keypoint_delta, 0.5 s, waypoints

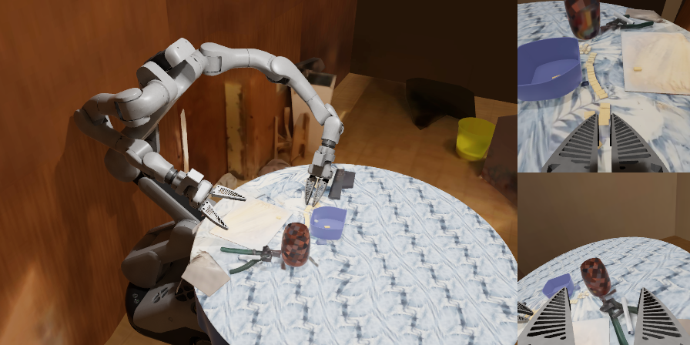R -82 1066 1309, 87 38 -33, -45 29 -85, 119. L 214 1237 1587, -30 75 -59, -89 0 45, 20. Camera 1255, 0 56 83, 100 0 0

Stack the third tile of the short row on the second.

L500500500513500493487500507
